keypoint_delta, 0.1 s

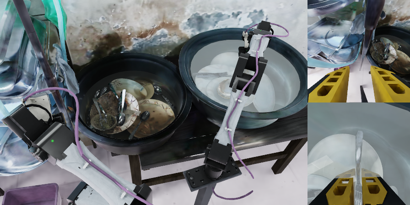R 442 832 998, 1 86 51, 100 -2 1, 8. L -313 634 475, -27 55 79, 94 -2 34, 39. Camera 945, 0 76 65, 100 0 0

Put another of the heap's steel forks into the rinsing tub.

R504521511498495508489496510 L500500500504500502495500499
